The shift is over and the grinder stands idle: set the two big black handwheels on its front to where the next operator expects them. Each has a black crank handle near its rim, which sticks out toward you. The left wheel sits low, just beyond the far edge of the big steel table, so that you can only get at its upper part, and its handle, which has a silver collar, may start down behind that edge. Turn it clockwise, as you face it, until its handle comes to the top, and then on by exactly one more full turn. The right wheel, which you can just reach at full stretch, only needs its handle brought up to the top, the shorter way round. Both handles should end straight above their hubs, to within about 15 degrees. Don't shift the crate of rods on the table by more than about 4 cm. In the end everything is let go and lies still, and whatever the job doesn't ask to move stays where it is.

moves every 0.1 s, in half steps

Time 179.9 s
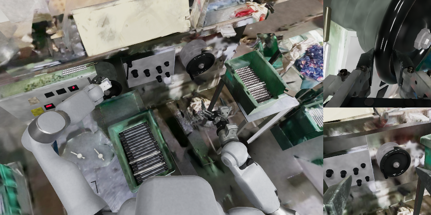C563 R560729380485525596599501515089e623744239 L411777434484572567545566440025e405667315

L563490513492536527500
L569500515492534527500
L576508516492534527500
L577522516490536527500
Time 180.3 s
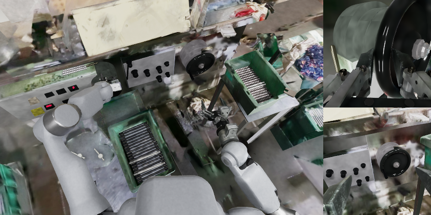C563 R560729380485525596599501515089e623744239 L421777437484572567514569429026e416664320

L575532514490536527500
L561534509494528523500
L547532506495522516500
L524520504497514508518
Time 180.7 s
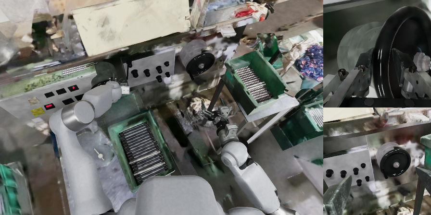C563 R560729380485525596599501515089e623744239 L431782439484573567490566426028e425665324

L510508503498506502518
L455476492505480484513
L410450479509458465500
L393460472511450457500
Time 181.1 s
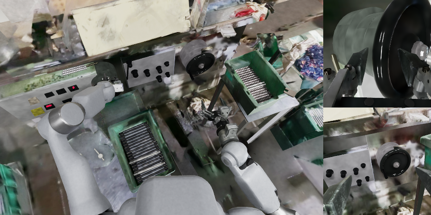C563 R560729380485525596599501515089e623744239 L420777437484573567515569429043e416664320

L413486471512450455500
L417520466512444449500
L419540466514438443500
L428564472513438441500
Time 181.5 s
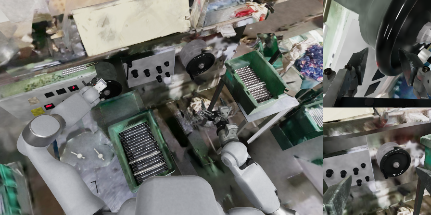C563 R560729380485525596599501515089e623744239 L403781431484572567568558454043e399670311

L438578481513438441500
L461550489507464467495
L482516495502490494495
L498496504500500500490
